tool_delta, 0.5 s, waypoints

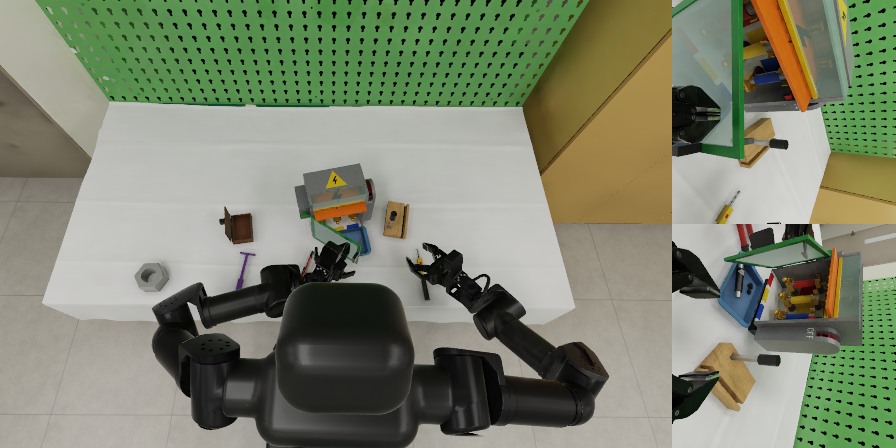R 270 1129 434, -60 34 72, 77 0 64, 67. L 45 1100 439, 48 43 76, 84 2 -54, 0. Camera 1269, 1 90 43, 100 -1 0

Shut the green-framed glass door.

R500500500500500500501 L540489580543500477500
